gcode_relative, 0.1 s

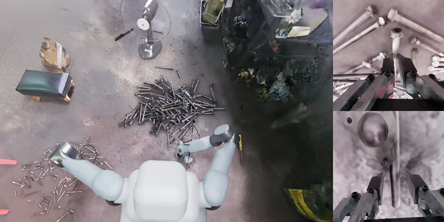R 253 -130 16, 0 0 -100, -46 89 0, 35. L 97 713 30, 1 41 -91, -93 34 14, 8. Camera 56 -19 1564, 36 2 -93, 4 -100 -1

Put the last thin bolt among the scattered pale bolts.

T1 G91 G1 X-0.2 Y0.4 Z0.6 A0.0 B0.0 C0.0 S0.0
T2 G91 G1 X0.6 Y-0.4 Z0.3 A-0.1 B-0.3 C0.0 S22.8
